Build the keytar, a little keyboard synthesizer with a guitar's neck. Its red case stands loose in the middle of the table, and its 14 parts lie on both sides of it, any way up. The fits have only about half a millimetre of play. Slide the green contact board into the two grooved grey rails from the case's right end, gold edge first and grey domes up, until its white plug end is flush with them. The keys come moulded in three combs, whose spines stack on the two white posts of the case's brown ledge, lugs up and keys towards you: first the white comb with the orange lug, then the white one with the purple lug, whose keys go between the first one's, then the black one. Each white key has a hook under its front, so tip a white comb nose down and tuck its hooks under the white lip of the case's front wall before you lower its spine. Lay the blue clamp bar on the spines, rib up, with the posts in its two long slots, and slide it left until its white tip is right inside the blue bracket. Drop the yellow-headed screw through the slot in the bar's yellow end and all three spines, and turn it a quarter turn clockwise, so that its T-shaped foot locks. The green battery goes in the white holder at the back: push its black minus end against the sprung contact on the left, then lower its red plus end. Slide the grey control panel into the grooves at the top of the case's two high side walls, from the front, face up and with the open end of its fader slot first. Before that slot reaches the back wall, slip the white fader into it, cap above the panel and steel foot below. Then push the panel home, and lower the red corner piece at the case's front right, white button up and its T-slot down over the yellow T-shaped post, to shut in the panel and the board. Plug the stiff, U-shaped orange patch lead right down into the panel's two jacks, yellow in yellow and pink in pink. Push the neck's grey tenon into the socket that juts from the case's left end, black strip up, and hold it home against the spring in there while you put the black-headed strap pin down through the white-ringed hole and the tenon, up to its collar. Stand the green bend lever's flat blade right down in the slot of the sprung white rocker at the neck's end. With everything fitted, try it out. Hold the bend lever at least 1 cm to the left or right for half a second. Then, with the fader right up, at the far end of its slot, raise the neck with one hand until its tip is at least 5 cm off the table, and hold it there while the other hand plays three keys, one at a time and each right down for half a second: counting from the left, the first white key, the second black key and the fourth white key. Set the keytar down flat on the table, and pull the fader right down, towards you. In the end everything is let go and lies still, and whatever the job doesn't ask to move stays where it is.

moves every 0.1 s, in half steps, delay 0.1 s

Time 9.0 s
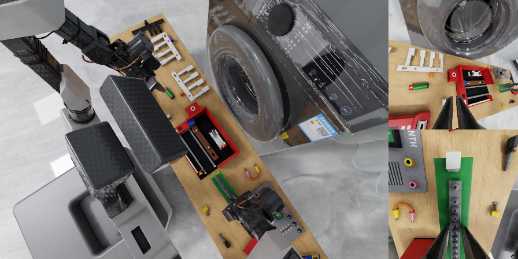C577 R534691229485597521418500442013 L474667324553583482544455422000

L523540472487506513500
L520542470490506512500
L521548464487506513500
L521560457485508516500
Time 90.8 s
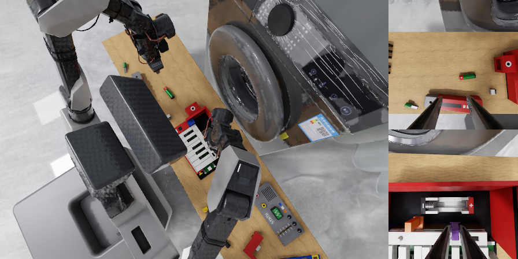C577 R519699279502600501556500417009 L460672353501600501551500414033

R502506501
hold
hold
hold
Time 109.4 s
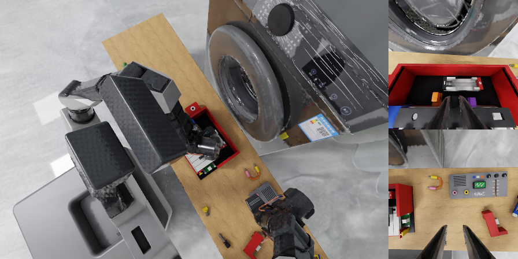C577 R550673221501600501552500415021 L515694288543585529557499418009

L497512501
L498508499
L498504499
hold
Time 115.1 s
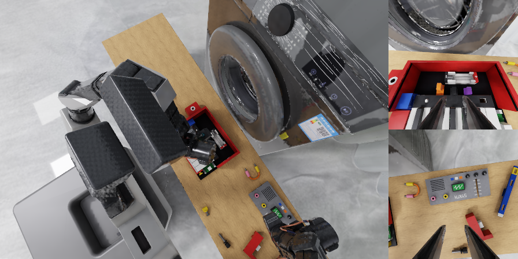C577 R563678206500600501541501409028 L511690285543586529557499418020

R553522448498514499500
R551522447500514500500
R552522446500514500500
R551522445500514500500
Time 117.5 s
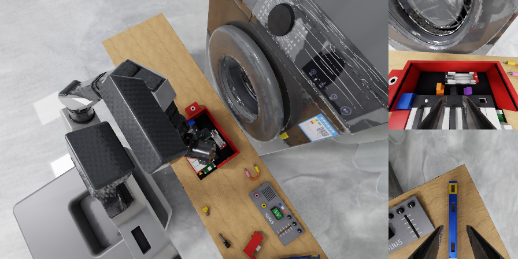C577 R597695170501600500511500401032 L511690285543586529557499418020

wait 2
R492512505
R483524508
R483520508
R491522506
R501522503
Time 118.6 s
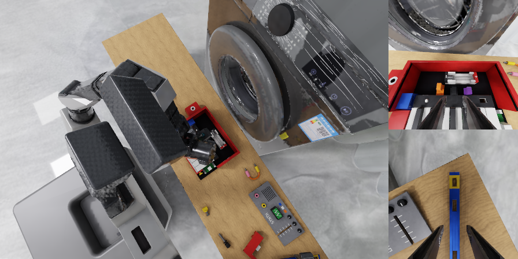C577 R595702171501600501510501401032 L511690285543586529557499418020

R499518502
R498516503
R498514503
R501514503
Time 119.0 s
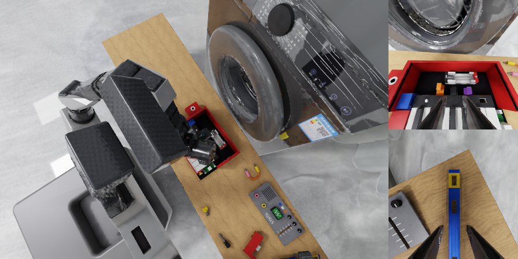C577 R595704171501600501510501401032 L511690285543586529557499418020

R499510502
R499506502
hold
hold
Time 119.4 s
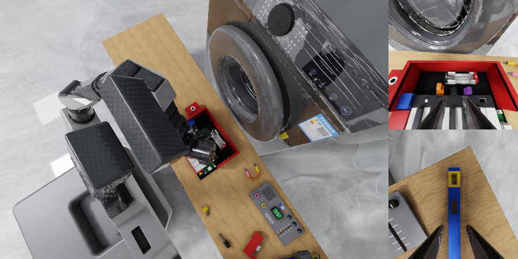C577 R595706171501600501510501401032 L511690285543586529557499418020

hold
R501502503499500502474
R501502503499502502475
R501502503500500500486
R499500502500500500491
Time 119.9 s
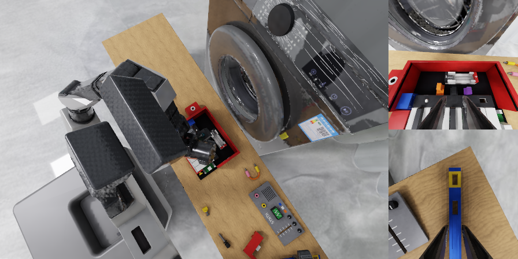C577 R595706171501600500510500400017 L511690285543586529557499418020

R497500501500500500491
R499500502500500500491
hold
hold
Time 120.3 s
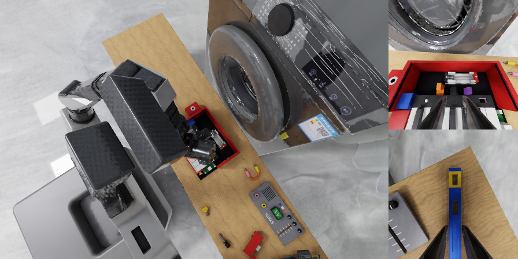C577 R595706171501600500510500400017 L511690285543586529557499418020

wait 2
R491474511 L496486499491498499500
R483446522 L492472497483496496500
R481426528 L492460497480496494500
R495444518 L496468499487498494500
R484456525510494495490 L497474501484496495500
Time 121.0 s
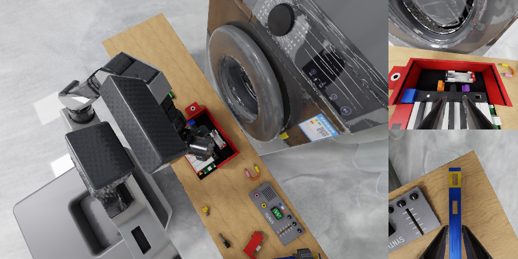C577 R592698175500600500510500401017 L509685284544587522558491419020

R465458535517488497490 L497474498476496494500
R463454535516488494490 L498470503476494494500
R467456540521486490490 L499464509472492491500
R458462546525482490490 L498464506469492492500
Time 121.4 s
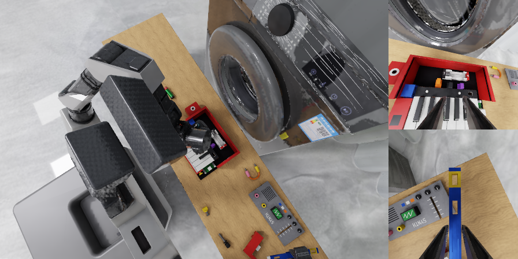C577 R585690183502599514519514403017 L508680283547588507559474424020

R466474530518488495490 L497472508478494493500
R468474531518488495490 L498470506477494492512
R463470543523484491490 L496466502472494491512
R466476533517488492490 L497472508478494493507
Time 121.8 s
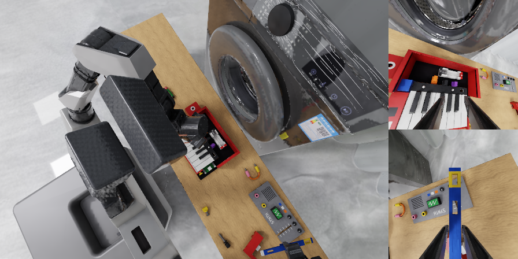C577 R578686190503596528529526408017 L507676283550586495560461431028

R467474536519488493490 L500468507477494492508
R462470544524484492490 L497468505472492491508
R465476535518486495490 L497472508478494493505
R467474536517486492490 L498470506478494493506
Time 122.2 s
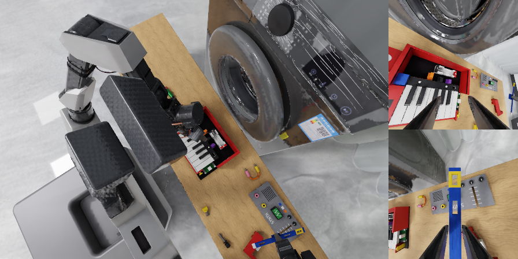C577 R569681199502590543540539417017 L506670284555581481561446442039

R462472547523484491490 L498468503471494493505
R465476539520488494490 L498472506478494493500
R467474540519486493490 L498470511478494493500
R462472547522484493490 L497466505472494491500
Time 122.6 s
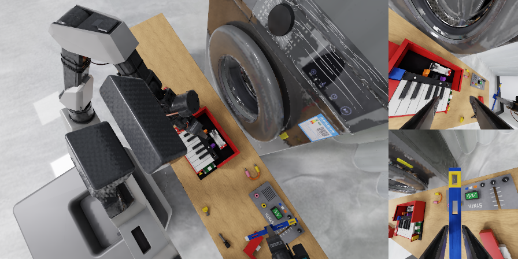C577 R562677207501583556549548427017 L506665283558575469560434454043

R465474542519486493490 L497470508478494493500
R467474543519486493490 L497472505478494493500
R463470550523484494490 L498470503474494492500
R465472546520484494490 L497472508478494493500
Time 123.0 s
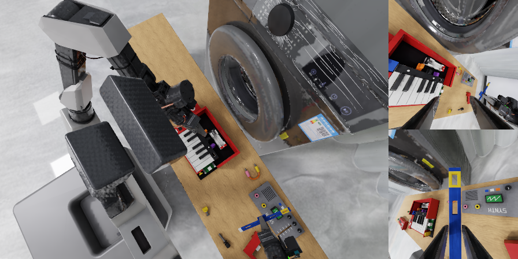C577 R555673215497575566556556439017 L505660284562567460559426467043

R466472545520486491490 L497472508478494493500
R463470552523484491490 L497468505474494492500
R464472548520484494490 L496472507476494494500
R464472551520484494490 L496472507477494492500
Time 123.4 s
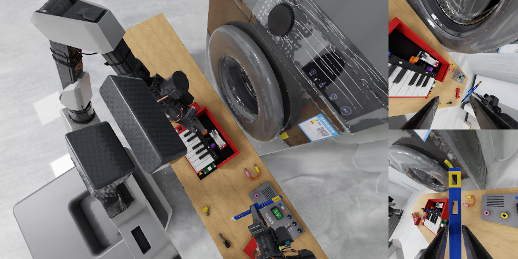C577 R548667225493565576564561454017 L504655284566557452557419483043

R462470554522484493490 L497470505476494494500
R462470551522484493490 L497472505478496493500
R462470551522484493490 L496472507478494493500
R462470554523484494490 L494472506476494494500
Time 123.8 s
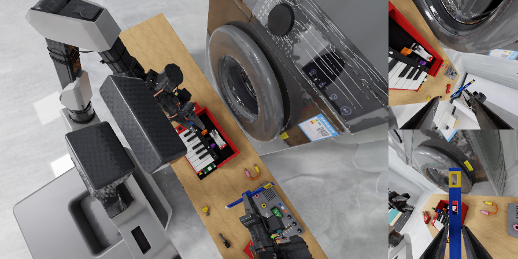C577 R540662236486552584571565472017 L504649285571544445553415501043

R462470554522484493490 L495472504477496492500
R462470554522484493490 L497472505477494492500
R461468556523484494490 L496472507476494494500
R461470556522484493490 L495474504477496495500
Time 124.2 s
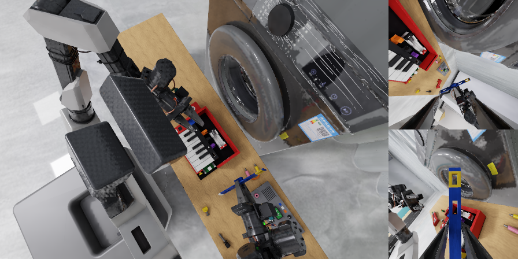C577 R534656246479541589575565488017 L503644285574532441549414516043

R461472556520484494490 L509482494482496495500
R460472558522484495490 L521488483484496495500
R463474557522484495490 L526494474484498495500
R461474556520484494490 L516498482491500496500
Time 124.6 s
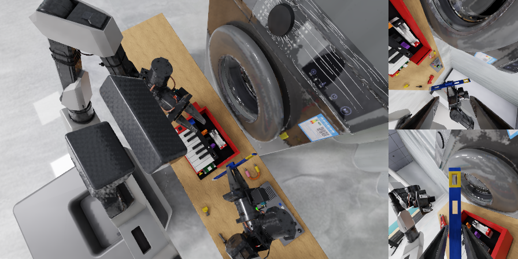C577 R526649259470526592578562508017 L506640283577520440545416530043

R466476552518486495490 L507500493
R472478546517488497490 L501496498
R479482539514490497490 L501494498
R487490523508494498490 L501494498
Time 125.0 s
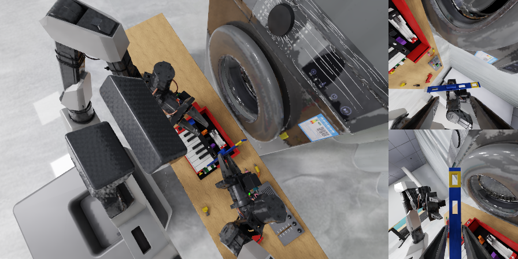C577 R520645267463517591578558521017 L506641282577520439545416531043

R491490518508494498490 L501496498
R491488518509494497490
R491488518509496497490
R491490513508496498490
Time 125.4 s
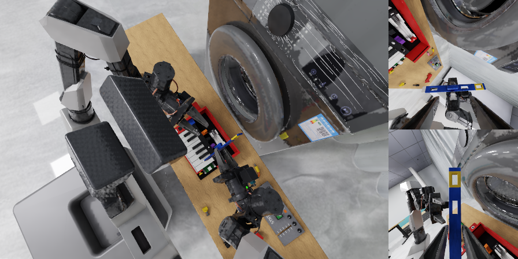C577 R518643270460513591578556526017 L507640282577519439545416531043

R492490512506496499490
R494492513506496499490
R494490513507496497490
R494492513507496497490
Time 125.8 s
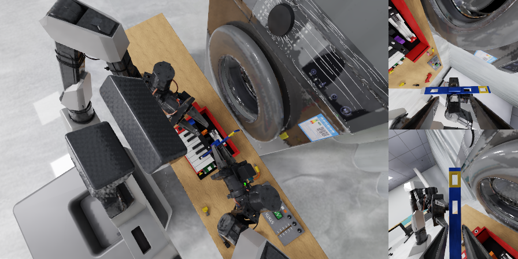C577 R516642273458510590578555531017 L507640282577519439545416531043

R497494508
R501496503
R502496501
R502496501
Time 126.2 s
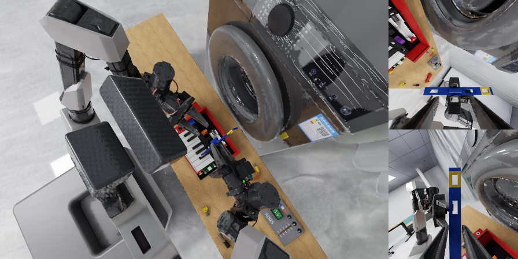C577 R515641274456509590578554533017 L507640282577519439545416531043

R502498501
R504498501
R504498501
hold
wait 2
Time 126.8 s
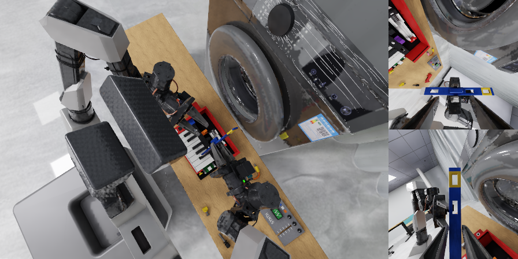C577 R515641274456508590578553533017 L507640282577519439545416531043

hold
L512496486
L523492476501502498500
L517494478
L516504482
L516508482
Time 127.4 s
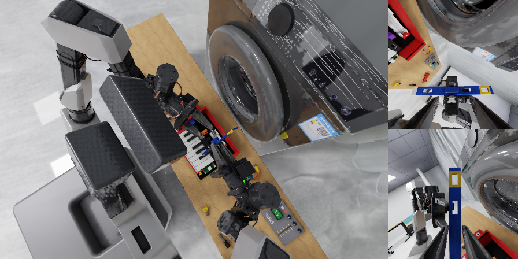C577 R515641274456508590578553533017 L510638279577517439543415531043

L516510482
L508510488
L508508491
L508508491
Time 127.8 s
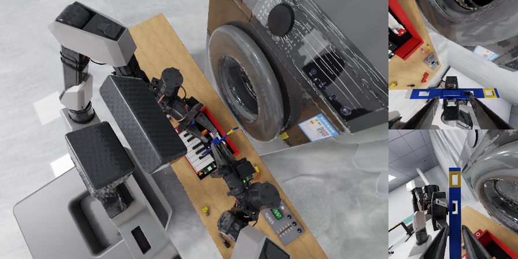C577 R515641274456508590578553533017 L513638276577517439543415531043

L509510489
L509510489
L508510491
L507508493
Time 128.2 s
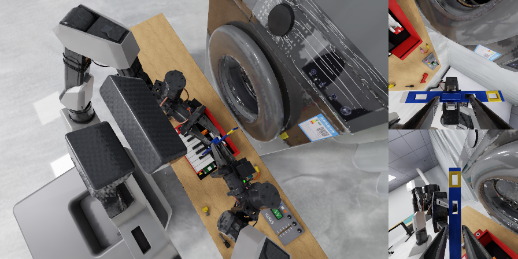C577 R515641274456508590578553533017 L515639275577517439543415531043

L503506495502502501496
L499506497
L498506499
L498506499
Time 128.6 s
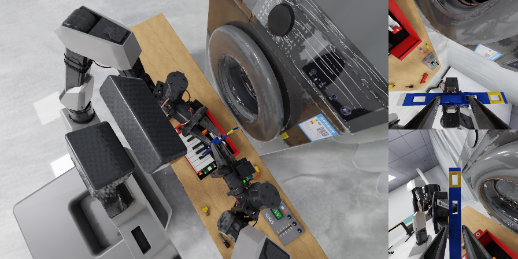C577 R515641274456508590578553533017 L516639274577518439543415530040

L498506499
L498504499
L500502500501500503474
L500502500500500500474
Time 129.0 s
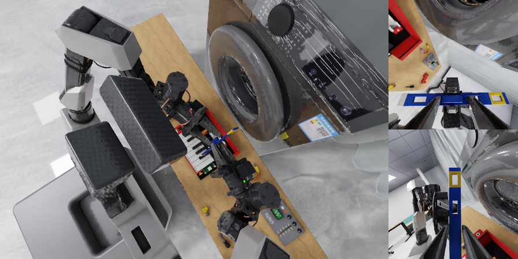C577 R515641274456508590578553533017 L516640274577518439544415530035

L500498500498500499485
L502498501500498500486
L502496501500498500486
L500498500500500500486
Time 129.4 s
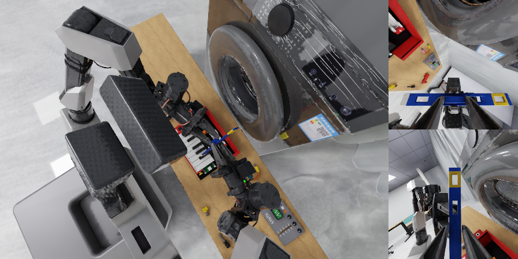C577 R515641274456508590578553533017 L515640274577519439545416530028

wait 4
R498500499500500500514
R500500500500500500514
R500500500500500500511
hold
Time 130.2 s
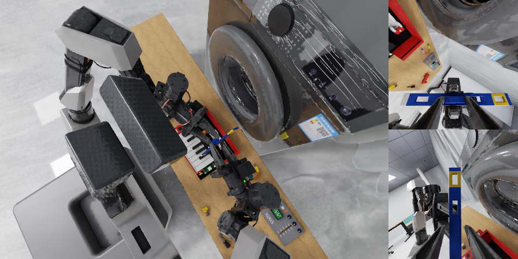C577 R515641274456508590578553533029 L515640274577519439544416530028

hold
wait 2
R508498484
R514496471
R518496469
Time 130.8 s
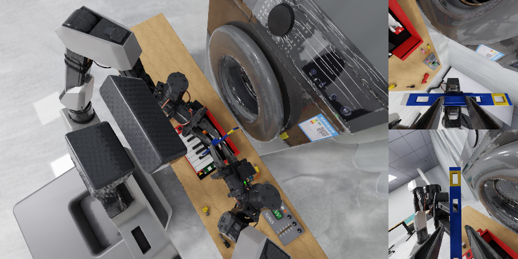C577 R516641272456508589578553534030 L516640274577519439544415530028

R510498480
R508498484
R508498484
R511498483
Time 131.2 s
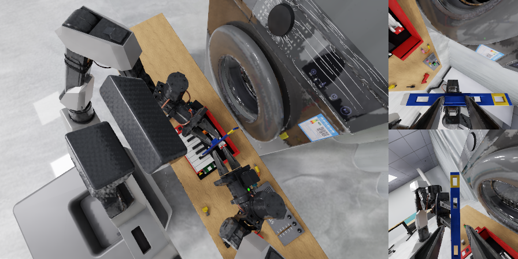C577 R518641268456508589578553533030 L516640274577519439544415530028

R510498485
R508498484
R508498484
R509498487
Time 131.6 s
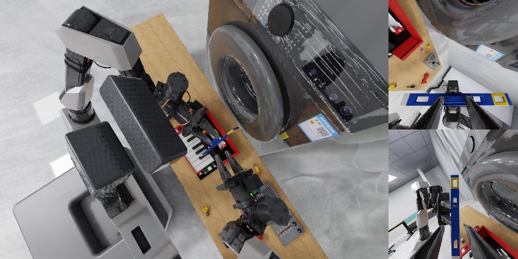C577 R519640265456508589578553533030 L516640274577519439544415530028

R505498492
R502500497
hold
hold
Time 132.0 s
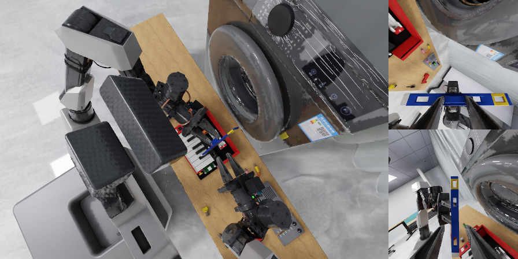C577 R520640264456508590578553533030 L516640274577519439544415530028

hold
R523510486492508505500 L499516502515502503490
R545520472484516506500 L497534505531506508490
R553532485476522508500 L496538507537508510490
R553536503474524507500 L499534509537506510490
R548538510474524507500 L497534508537506510490
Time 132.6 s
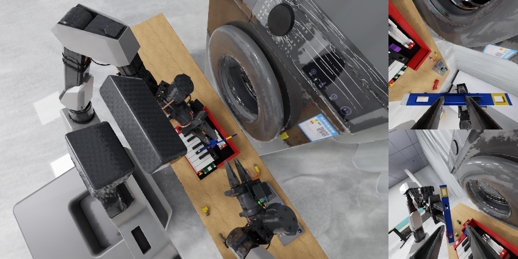C577 R529646262468520593578561514030 L515648275572538443551414506028

R544540505471524507500 L498536506537508510490
R540542500470522509500 L498536506537508510490
R540540497471520507500 L498538506537508510490
R536540492470520506500 L495540504536508511490
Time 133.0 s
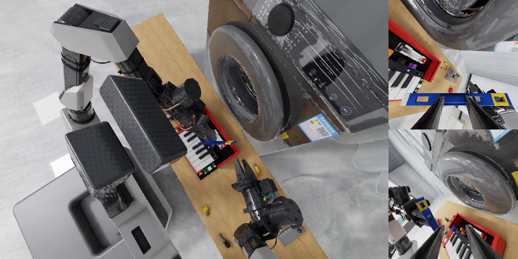C577 R537655262481538591575566488030 L514655278567557452555419480028

R534540489468520505500 L495542504537508512490
R531538482468518505500 L496542502538508511490
R529536478467518503500 L496542502537508510490
R527534473467518503500 L494544501536508511490
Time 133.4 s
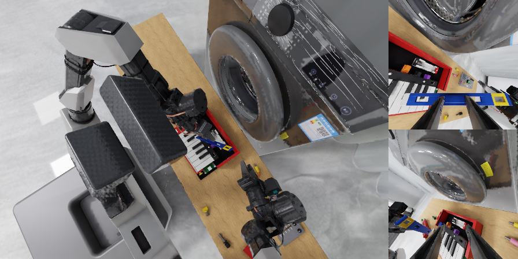C577 R543663259490555583570563466030 L514662279561571465559430460028

R523532472466516504500 L495544504537508512490
R520528465466514504500 L495544504538508511490
R518526462465512503500 L495544504538508511490
R516524458465512503500 L494546501537510512490
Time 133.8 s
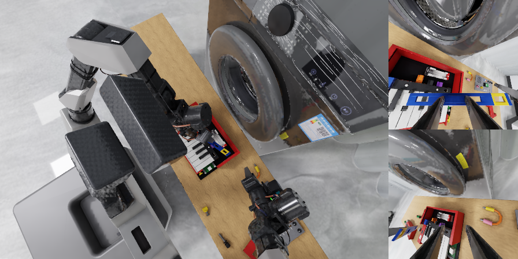C577 R547670252497574567563553444030 L513669281555582484561448440028

R514518457465512503500 L494546501537510512490
R510514452463510502500 L493546503537508512490
R508512448463508502500 L493546503538508511490
R504506446466508501500 L493546503538508511490
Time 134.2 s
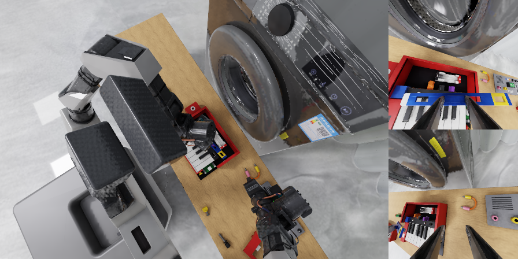C577 R549674242500589545557537427030 L512677283548587505561471426028

R504502443464506500500 L493548503537508512490
R503496445466504501500 L494552501533508512490
R502492453471504500500 L494552501527508510490
R501494462476504501500 L493548500521506509490
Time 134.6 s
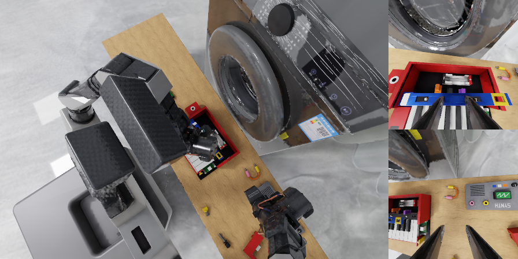C577 R550675231501598522554518418030 L512685284543587524558493419028

R500496481487502501500 L494530501511502505490
R500496486492500502500 L496514499
R499494480488500500500
R500494478487500501500
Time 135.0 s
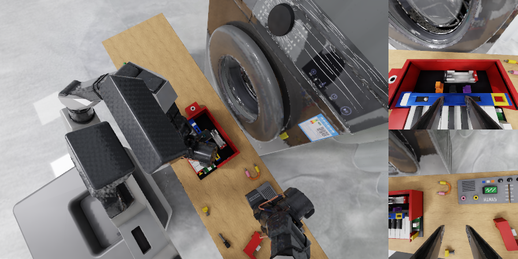C577 R550674226501599512553509415030 L511690284541586529557501418028

R501494484490500501500
R501496484490502501500
R498496484490502501500
R500496486490500501500
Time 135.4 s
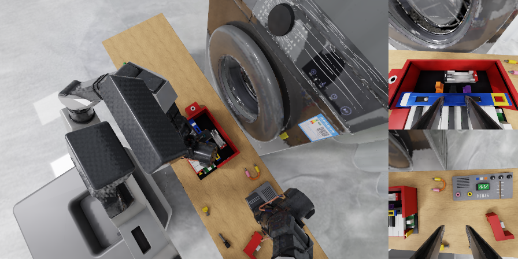C577 R550673223501600504552503415030 L511690284541586529557501418028

R500498488493500500500
R499500494
R499500497
hold
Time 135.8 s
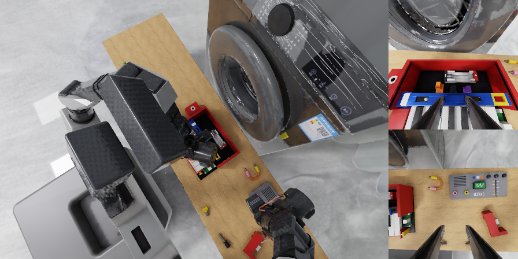C577 R550673221501600501552500415030 L511690284541586529557501418028

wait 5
L500506500
L500512500
L501516503
L499518504
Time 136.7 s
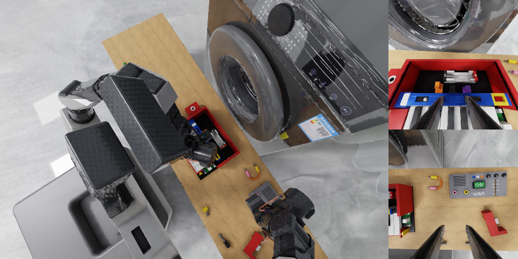C577 R550673221501600500552500415030 L511691284542586529556501417028

L499512502
L501506503
hold
hold
